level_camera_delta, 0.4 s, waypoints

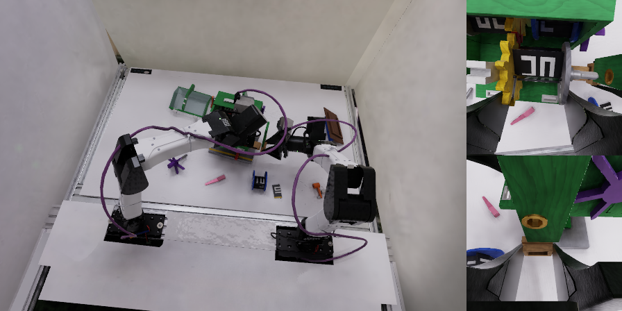R 138 798 462, -93 26 26, 28 1 96, 38. L 30 733 468, 14 71 69, 97 3 -22, 70. Camera 922, 2 88 47, 100 -2 0

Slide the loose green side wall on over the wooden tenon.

R495499500500500500462 L500500500500500500459
